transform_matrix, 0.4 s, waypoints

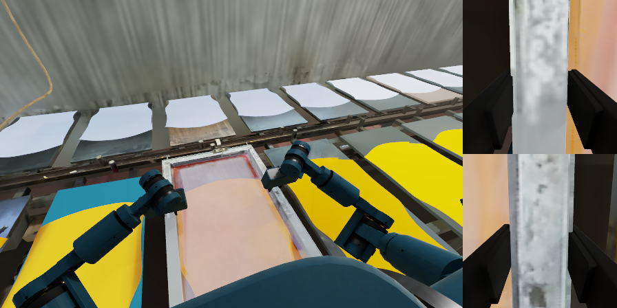R 530 -386 36, 32 -1 -95, -5 -100 -1, 36. L 550 51 38, 31 -2 -95, -6 -100 0, 36. Base. Head -20 40. Camera 54 -19 698, 72 -26 -64, -34 -94 0
right matrix: 0.948 -0.045 0.315 0.530 -0.045 -0.999 -0.007 -0.386 0.315 -0.007 -0.949 0.036; gripper: 0.036
left matrix: 0.947 -0.055 0.315 0.550 -0.053 -0.998 -0.015 0.051 0.315 -0.002 -0.949 0.038; gripper: 0.036
base: 0.000 0.000 0.000
head: -0.348 0.696

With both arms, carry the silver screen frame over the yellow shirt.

right matrix: 0.949 -0.046 0.312 0.528 -0.045 -0.999 -0.009 -0.387 0.312 -0.005 -0.950 0.024; gripper: 0.000
left matrix: 0.949 -0.053 0.312 0.548 -0.050 -0.999 -0.018 0.051 0.313 0.001 -0.950 0.026; gripper: 0.000
base: 0.000 0.000 0.001
